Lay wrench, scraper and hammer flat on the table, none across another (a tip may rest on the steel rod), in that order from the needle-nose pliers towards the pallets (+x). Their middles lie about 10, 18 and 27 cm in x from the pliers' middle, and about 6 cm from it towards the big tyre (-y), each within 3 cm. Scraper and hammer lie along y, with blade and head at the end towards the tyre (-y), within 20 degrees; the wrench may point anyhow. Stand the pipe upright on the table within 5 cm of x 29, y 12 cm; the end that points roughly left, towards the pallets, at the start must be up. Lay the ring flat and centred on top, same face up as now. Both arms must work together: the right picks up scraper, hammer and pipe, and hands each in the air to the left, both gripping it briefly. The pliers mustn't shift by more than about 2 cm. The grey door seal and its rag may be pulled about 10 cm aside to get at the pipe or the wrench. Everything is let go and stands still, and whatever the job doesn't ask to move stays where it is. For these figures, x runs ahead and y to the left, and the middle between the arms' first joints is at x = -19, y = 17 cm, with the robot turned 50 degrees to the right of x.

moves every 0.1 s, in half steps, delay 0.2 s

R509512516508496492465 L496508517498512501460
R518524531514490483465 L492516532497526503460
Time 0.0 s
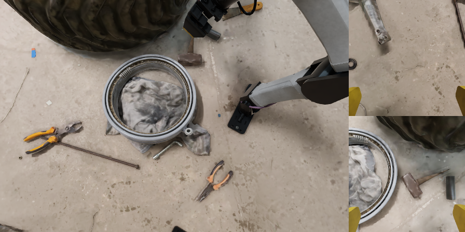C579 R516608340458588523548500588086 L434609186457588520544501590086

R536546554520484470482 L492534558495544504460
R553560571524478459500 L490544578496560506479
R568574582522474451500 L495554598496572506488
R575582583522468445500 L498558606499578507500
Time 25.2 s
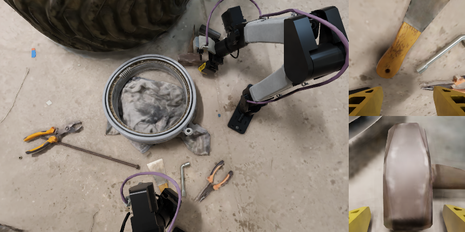C579 R526679345434575495495501600073 L500660213519597511551480584050

R495502504 L502484514506496493500
R497502503 L504486514506496493500
L504486514507496495500
L503488512505498496500
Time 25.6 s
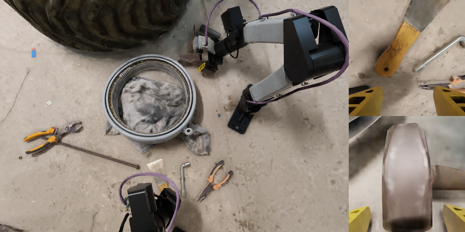C579 R526679345434575496495501600073 L500659213520597512549479585050

L501492508
L500496504
hold
hold
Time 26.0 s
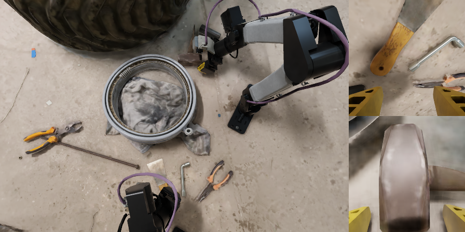C579 R526679346434575496496501600073 L501657215522596515547476585050

hold
R499500498500500500460 L499502498498500501528
R499500498500500500460 L500502500498500501528
R499500498500500500460 L500502500498500501515
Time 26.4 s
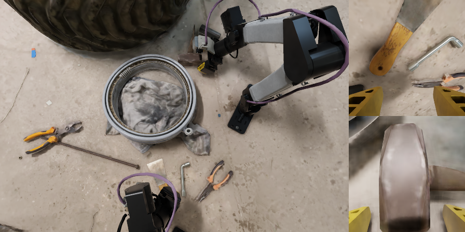C579 R526679346434575496496501600055 L501657215522596515547476585063

R500498500500500500460
R500498500500500500460
R498498501500500500460
R498474505501496506490 L499494503500490496500
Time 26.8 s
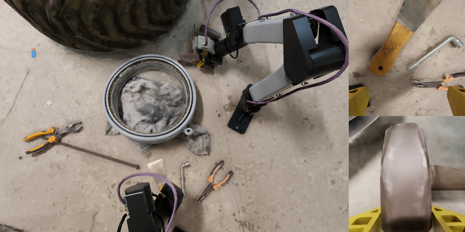C579 R526679345434575496496501600040 L501658215522596514547476585078

R498448510500494511490 L501486506502480490500
R498398520504492520490 L497474512503466481500
R493350529507488532490 L496466517505454476500
R490310526513488536490 L494456522504446470500
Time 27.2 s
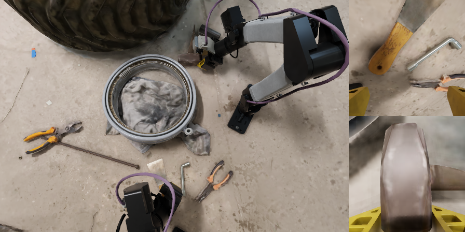C579 R527679344436577493495505600040 L500656216524596516540475588078

R478276525520486541490 L494452522505442465500
R461270484520480531490 L492446523506440463500
R452284440511474519490 L492446521505438461500
R438320392507466506490 L491444519507440460500
